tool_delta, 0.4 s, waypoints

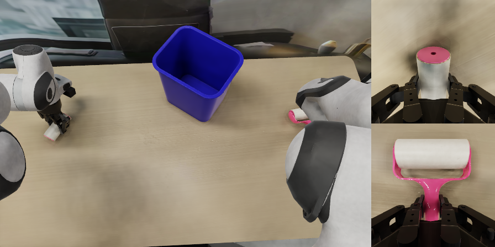R 457 830 307, -2 99 12, 98 0 21, 21. L -467 840 326, -16 94 -30, 89 0 -45, 40. Camera 862, 0 93 37, 100 0 0

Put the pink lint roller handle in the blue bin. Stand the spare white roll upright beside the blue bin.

R504496470500500498479 L490509462496508507460
